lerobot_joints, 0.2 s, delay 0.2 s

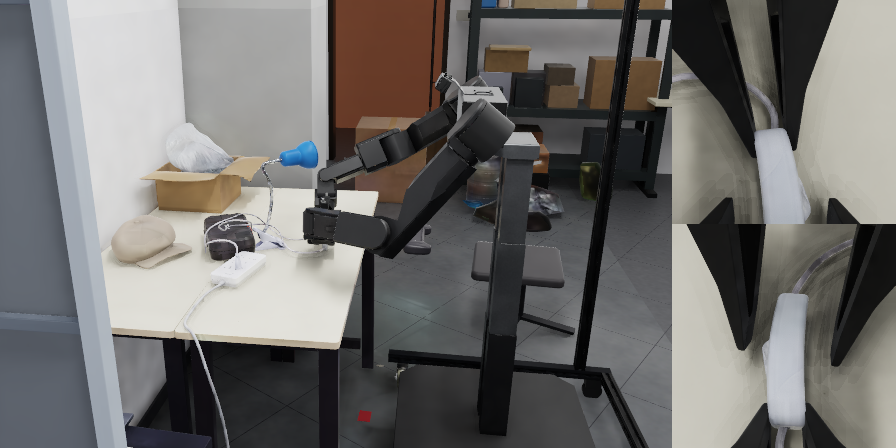R joints -51 32 68 -55 -6 67 -20, 443 -150 18, -12 76 -64, 99 15 0, 14. L joints 39 -1 -41 54 17 -61 -37, 440 -106 23, -3 -70 -71, -100 5 0, 39. Camera 137 1838 802, 13 -93 -34, -99 -14 0
{"right_j1.pos": -50.6, "right_j2.pos": 32.2, "right_j3.pos": 68.2, "right_j4.pos": -54.5, "right_j5.pos": -6.2, "right_j6.pos": 67.4, "right_j7.pos": -19.7, "right_grip.pos": 14, "left_j1.pos": 38.5, "left_j2.pos": -0.8, "left_j3.pos": -40.5, "left_j4.pos": 54.5, "left_j5.pos": 16.7, "left_j6.pos": -61.0, "left_j7.pos": -36.5, "left_grip.pos": 39}

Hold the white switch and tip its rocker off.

{"right_j1.pos": -50.6, "right_j2.pos": 32.2, "right_j3.pos": 68.2, "right_j4.pos": -54.5, "right_j5.pos": -6.2, "right_j6.pos": 67.4, "right_j7.pos": -19.7, "right_grip.pos": 4, "left_j1.pos": 38.7, "left_j2.pos": 0.1, "left_j3.pos": -41.0, "left_j4.pos": 53.7, "left_j5.pos": 16.1, "left_j6.pos": -60.6, "left_j7.pos": -36.5, "left_grip.pos": 40}
